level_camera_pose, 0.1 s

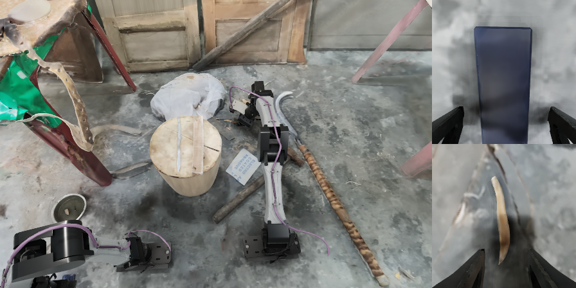R 97 944 702, -42 89 19, 38 -2 93, 38. L -538 950 -23, 1 98 -21, -100 -1 -8, 75. Camera 968, -2 85 52, 100 2 0
R524736425458589519538498593038 L365737244501598479400499492075

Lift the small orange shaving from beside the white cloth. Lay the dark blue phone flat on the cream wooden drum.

R522740425458589518538500592037 L366741245501598480400499492075
